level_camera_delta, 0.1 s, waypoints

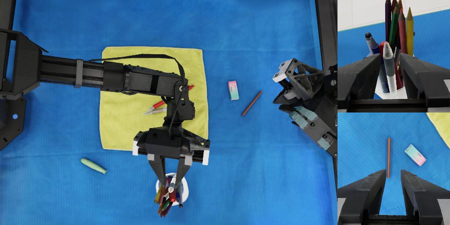R 254 624 161, -38 93 0, -75 -31 59, 15. L 13 645 -3, -6 50 -86, -98 14 14, 19. Camera 791, 1 98 22, 100 -2 0

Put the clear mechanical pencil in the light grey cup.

R500501499499500500501 L520480550517487525501
